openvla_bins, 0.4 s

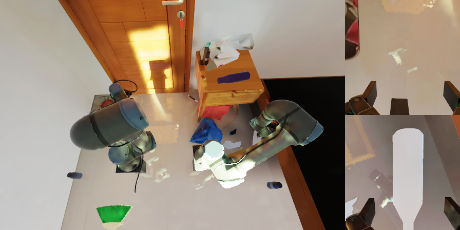R 816 209 1317, 7 31 95, 94 29 -16, 88. L -316 -15 1120, 5 45 89, 99 -12 0, 87. Camera 1429, -2 -46 -89

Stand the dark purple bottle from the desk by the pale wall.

128 128 128 128 128 128 255 204 87 98 140 157 166 255
